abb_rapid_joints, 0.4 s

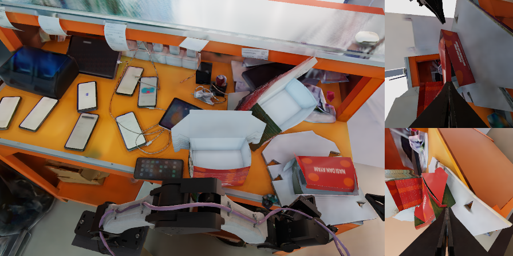R joints -56 110 54 -45 -57 -16, 264 -447 63, 63 57 -53, -37 -38 -85, 0. L joints -82 136 87 21 -46 71, 203 -252 97, 80 -51 -33, -26 20 -94, 0. Camera -97 37 812, 54 12 -83, 22 -97 0
T_ROB_R: MoveAbsJ [-55.5,110.4,53.5,-45.3,-57.1,-16.3], vmax, fine, tool0;
T_ROB_R: g_MoveTo 0.0;
T_ROB_L: MoveAbsJ [-81.6,136.2,87.4,20.7,-45.8,70.8], vmax, fine, tool0;
T_ROB_L: g_MoveTo 0.0;

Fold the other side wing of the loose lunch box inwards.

T_ROB_R: MoveAbsJ [-55.0,113.4,51.7,-41.6,-56.6,-15.1], vmax, fine, tool0;
T_ROB_L: MoveAbsJ [-81.6,136.2,87.4,20.7,-45.7,70.7], vmax, fine, tool0;
